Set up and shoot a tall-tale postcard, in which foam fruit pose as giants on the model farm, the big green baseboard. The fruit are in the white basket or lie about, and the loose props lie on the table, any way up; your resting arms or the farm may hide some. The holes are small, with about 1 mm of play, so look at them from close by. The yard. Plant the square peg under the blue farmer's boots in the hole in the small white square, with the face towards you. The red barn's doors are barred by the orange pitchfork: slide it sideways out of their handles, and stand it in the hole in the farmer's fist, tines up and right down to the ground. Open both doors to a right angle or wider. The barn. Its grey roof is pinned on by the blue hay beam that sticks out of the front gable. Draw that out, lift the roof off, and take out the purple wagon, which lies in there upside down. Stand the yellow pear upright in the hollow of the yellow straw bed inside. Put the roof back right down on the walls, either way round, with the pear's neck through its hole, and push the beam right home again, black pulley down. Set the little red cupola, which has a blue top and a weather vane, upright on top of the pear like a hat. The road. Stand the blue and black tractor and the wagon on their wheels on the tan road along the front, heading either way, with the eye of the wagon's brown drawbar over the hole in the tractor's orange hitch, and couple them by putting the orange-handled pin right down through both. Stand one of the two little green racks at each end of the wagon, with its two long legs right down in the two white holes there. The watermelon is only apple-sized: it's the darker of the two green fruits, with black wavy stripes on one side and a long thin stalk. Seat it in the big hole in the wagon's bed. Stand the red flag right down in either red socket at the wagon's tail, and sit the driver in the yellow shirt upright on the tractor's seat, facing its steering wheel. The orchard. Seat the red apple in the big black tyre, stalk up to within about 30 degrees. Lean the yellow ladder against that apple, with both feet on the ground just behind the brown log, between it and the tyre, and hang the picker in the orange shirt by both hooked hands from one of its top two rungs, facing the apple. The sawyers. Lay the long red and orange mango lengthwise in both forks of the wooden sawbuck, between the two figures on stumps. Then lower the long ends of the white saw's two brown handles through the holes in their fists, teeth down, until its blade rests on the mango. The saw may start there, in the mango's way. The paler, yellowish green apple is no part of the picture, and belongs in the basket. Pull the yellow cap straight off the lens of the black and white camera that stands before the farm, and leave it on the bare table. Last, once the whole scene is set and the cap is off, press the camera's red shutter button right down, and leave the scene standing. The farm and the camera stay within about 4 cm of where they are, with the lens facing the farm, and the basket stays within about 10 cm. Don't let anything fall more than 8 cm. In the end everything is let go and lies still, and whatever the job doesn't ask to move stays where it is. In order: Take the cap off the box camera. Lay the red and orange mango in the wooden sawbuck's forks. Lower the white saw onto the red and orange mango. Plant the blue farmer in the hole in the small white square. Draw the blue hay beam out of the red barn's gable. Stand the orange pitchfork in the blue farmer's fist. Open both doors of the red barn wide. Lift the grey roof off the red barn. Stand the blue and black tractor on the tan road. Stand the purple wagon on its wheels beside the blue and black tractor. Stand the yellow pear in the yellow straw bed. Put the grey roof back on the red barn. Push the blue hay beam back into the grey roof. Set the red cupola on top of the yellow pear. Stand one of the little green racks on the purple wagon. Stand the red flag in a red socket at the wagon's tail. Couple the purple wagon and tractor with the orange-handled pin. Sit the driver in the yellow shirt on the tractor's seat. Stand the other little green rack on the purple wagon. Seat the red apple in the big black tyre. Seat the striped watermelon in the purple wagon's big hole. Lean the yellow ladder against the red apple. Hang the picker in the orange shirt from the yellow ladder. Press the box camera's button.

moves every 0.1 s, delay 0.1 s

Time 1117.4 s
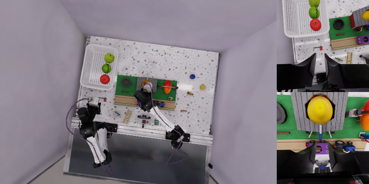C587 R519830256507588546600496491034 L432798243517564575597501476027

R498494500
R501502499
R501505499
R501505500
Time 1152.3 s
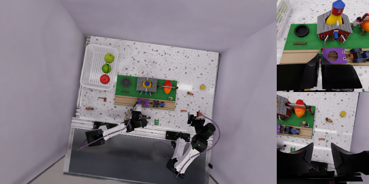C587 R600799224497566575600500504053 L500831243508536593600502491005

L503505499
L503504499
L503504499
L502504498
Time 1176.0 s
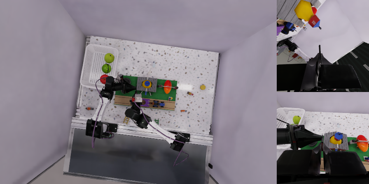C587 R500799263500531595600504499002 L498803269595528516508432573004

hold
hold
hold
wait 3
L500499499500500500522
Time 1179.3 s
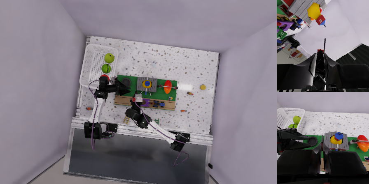C587 R500799263499531595600505500002 L487803266594531515509436576025

L498489501504500498500
L499495501
hold
L500501502
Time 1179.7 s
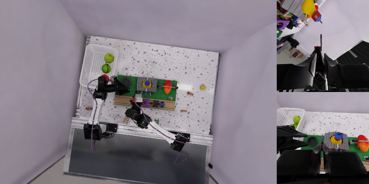C587 R500799263499531595600505500002 L487800266595529516508433574025

L500501502
L500501502
L500501502
L500502502
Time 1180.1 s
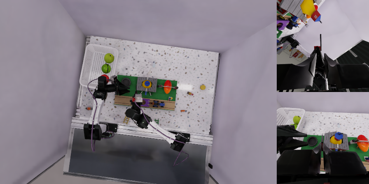C587 R500799263499531595600505500002 L487799266595528516508432573025

L500502501
L500502501
L500502501
L500502501
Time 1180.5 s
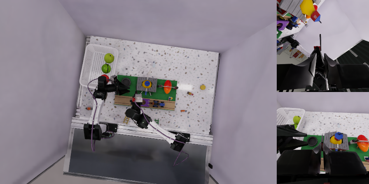C587 R500799263499531595600505500002 L487799266595528516508431572025

R497505496495496497499 L495500501505499504500
R495510492490491495499 L490499500512497507500
R492518481480483492499 L480498499524495514500
R489524471471477490499 L473498497534494520500
R494528458464473488499 L466498493541494527500
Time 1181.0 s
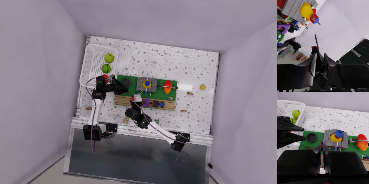C587 R499801261494539592600500507002 L483799267593531522509425565025

R499532447458472487499 L463500491544495531500
R506534441457475488499 L460505490542497536500
R511531438458478488499 L457509489540498539500
R512529445464483490499 L454512487537499542500
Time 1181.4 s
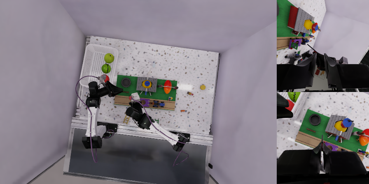C587 R499805249480567571596497529002 L473795265582539542528409531025

R512527452470487492499 L451514484534500545500
R508529467479491494499 L449514480531502548500
R504530480486494496499 L447513478529503550500
R501527489491496498499 L445513474525504552500
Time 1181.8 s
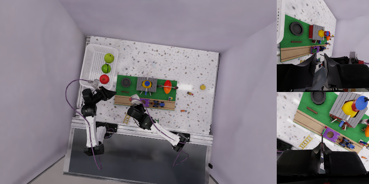C587 R502810237478583551592500540002 L459796260564549559560420501025

R501527493494497498499 L444513471522505553500
R498518496496498499499 L446512470517506551500
R496511499498498501499 L449511470513506549500
R495507499 L457510473508506542500
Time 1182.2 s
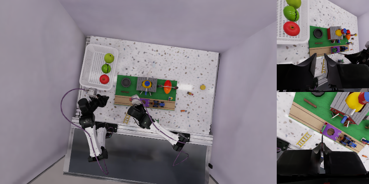C587 R503815235480586547591499541002 L445796253541557571588456484025

R496507499 L464510475504505537500
R497508498497498501499 L472509480501504529500
R497508498497498500499 L477507484500503523500
R498507498 L481507488499502518500
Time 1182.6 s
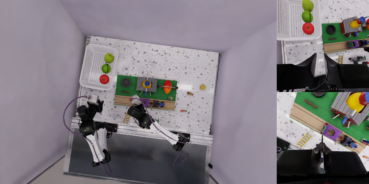C587 R503815235479586546591500541002 L437797246526561575596487477025

R498505500 L484505490499501514500
R499505500 L489503493499500510500
R500505500 L492503495499500508500
R500504501 L493503496499500506500
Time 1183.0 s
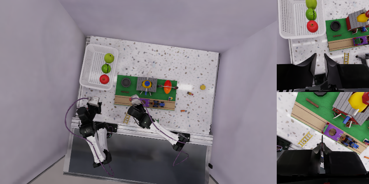C587 R502816235478587545591502542002 L434797244521563575597496475025

R500504501 L494502497499500505500
R500503501 L494502497499499505500
L496502497499499504500
L497501498
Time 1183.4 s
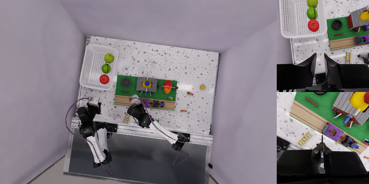C587 R502817235479587544590501543002 L433798244519564574597499475025

R500498500
R501498500
R501498500
R500498500
